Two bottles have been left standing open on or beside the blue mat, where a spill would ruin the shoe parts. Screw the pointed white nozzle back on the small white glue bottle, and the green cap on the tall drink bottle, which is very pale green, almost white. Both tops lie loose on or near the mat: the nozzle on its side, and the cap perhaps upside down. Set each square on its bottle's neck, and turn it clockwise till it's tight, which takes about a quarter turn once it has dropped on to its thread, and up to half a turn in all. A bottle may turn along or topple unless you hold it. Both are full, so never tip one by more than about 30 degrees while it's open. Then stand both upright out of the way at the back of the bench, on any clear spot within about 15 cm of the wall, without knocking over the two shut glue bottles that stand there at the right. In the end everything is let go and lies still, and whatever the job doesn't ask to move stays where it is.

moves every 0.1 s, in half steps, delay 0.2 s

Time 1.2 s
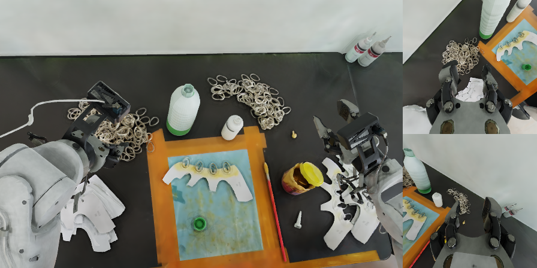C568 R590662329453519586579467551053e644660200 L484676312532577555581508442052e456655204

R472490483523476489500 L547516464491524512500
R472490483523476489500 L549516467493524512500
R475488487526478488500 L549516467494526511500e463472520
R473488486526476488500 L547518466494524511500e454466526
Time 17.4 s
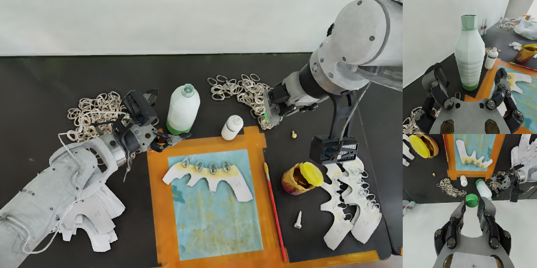C568 R558642317482598500404483479028e632558275 L517689336578509562562498422110e441639237

L515504512
L517502511
L514502509
L512504509
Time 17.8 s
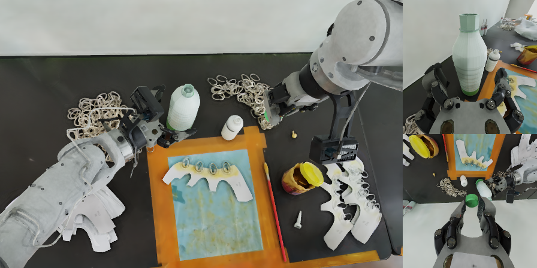C568 R558642317482598500404483479028e632558275 L520690338578509562562498422110e444640240

L514502509
L514502509
L511502506
L506502502
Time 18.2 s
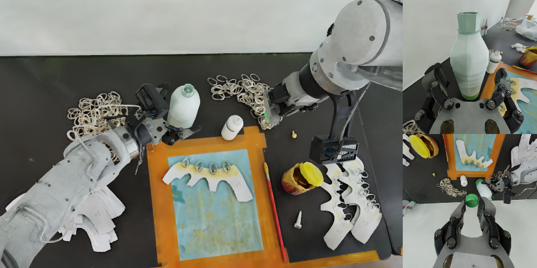C568 R558642317482598500404483479028e632558275 L522690340578509562562498422110e446641241

hold
hold
hold
L500500500500502500460
L500500500500502500460
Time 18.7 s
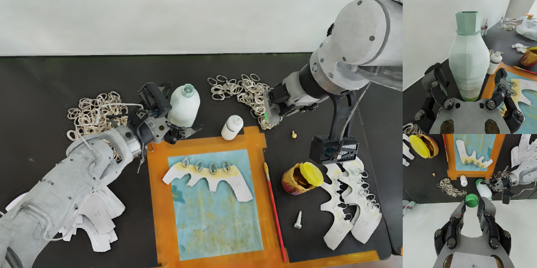C568 R558642317482598500404483479028e632558275 L523690341578509562562498422110e447642242

L500498500500500500460
L502498501500500500461
L501500498500502500471
L500500500500500500474
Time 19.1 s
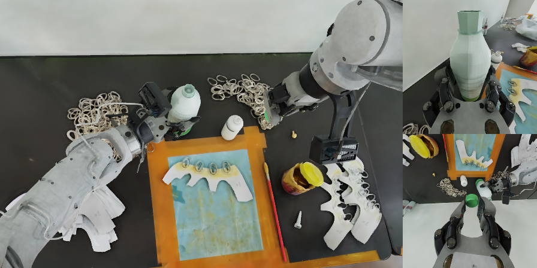C568 R558642317482598500404483479028e632558275 L523690341578509561562499421068e447641242

L500500500500500500475
L500500500500500500475
hold
L502480501
L504460500
L521446491502500501490
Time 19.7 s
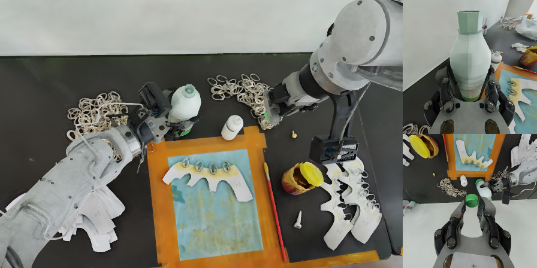C568 R558642317482598500404483479028e632558275 L523690340579510561561498421065e446641242

L536442483503500503490
L549456465501502503490
L550472452501500503490
L538484461501500503490
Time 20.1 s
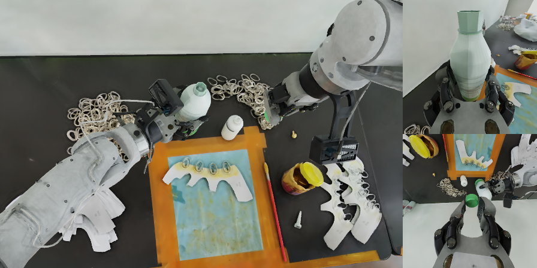C568 R558642317482598500404483479028e632558275 L529682337578512561561500421065e442639240

L537488456500502504490
L538486450
L534486453499502502490
L535484457499502504490
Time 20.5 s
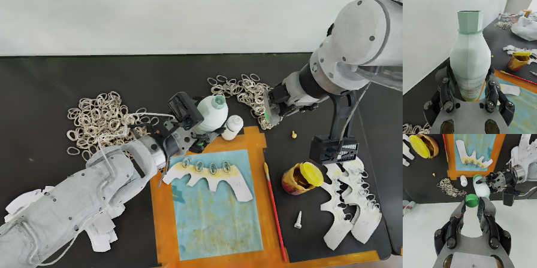C568 R558642317482598500404483479028e632558275 L536680329577515562562503422065e440638237

L533480463502500507490e497506480
L536478460e499508480
L522482476
L522484491501500503490
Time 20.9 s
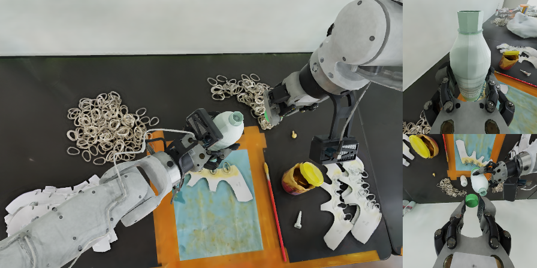C568 R558642317482598500404483479028e632558275 L543678320577519561561505421065e439638234

L524490498
L530482500501502503490
L523486500
L519484501502500501490
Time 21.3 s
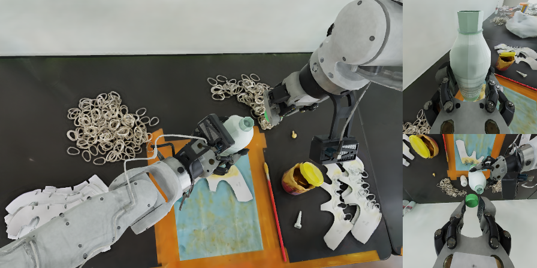C568 R558642317482598500404483479028e632558275 L547677318576521561561506421065e440640233

L519488501
L519486501502500501490
L519488501
L515488501502500501490
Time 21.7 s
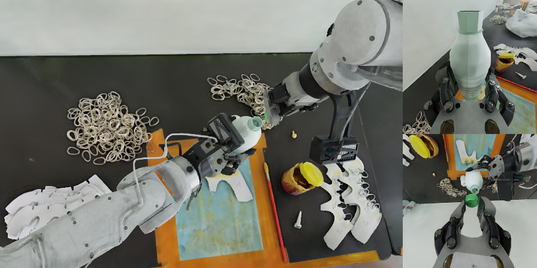C568 R558642317482598500404483479028e632558275 L551676318576523561561507421065e442641235

L510490502
L506490502
L504490501
L504492501
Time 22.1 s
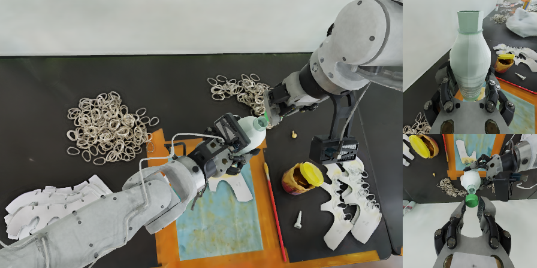C568 R558642317482598500404483479028e632558275 L553675318576524561561508421065e443641235

L504492501
L502494501
L502494501
hold
hold
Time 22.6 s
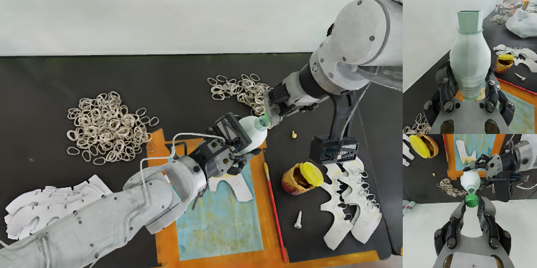C568 R558642317482598500404483479028e632558275 L553675318576523561561508421065e443641236

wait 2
R496516500
R493528502
R494532500499500502490
R496520499
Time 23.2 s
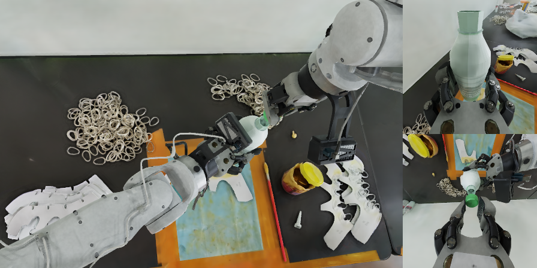C568 R557644317482598500404483479028e632558276 L553674318576523561561508421065e443641236

R497516497e490492498
R498516499e488490498
R502516501
R500516500
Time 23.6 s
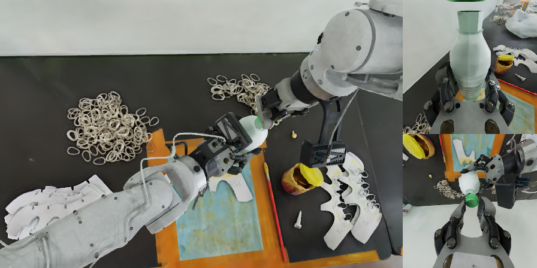C568 R556648317481598499404481480028e631559277 L553674318576523561561508421065e443641236

R497516501
R496518500
R496512499e490492498
R498506499e491490497
